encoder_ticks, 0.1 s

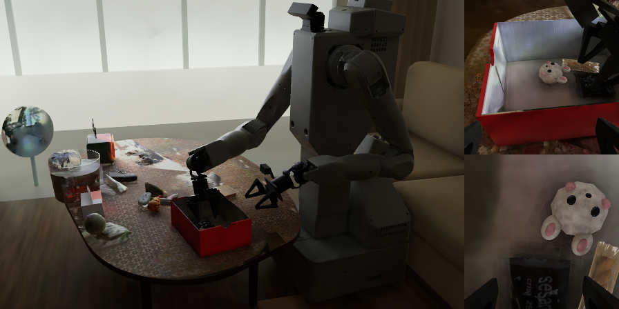R joints -34 -3 44 67 38 -28 77, 587 158 54, -6 41 -91, 99 14 0, 66. L joints -31 3 2 -125 4 27 0, 438 248 138, 92 2 -40, 2 -100 1, 89. Camera 1034 1712 892, -31 -89 -34, -94 33 0
1665,2018,2549,2807,2486,1726,2922,66,1690,2079,2074,621,2092,2357,2046,89

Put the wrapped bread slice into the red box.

1654,1984,2557,2890,2501,1676,2980,66,1690,2079,2074,621,2092,2357,2046,89
